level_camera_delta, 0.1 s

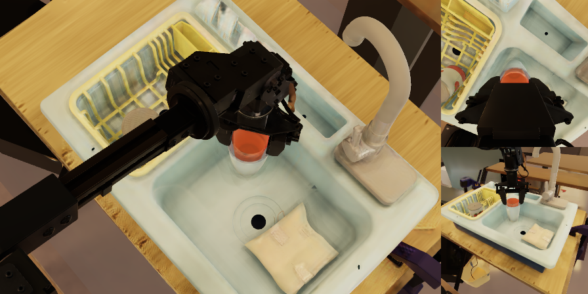R 33 625 263, 1 100 2, 97 0 -24, 40. Camera 733, 0 93 37, 100 0 0

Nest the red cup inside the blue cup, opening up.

R501501499500500501512
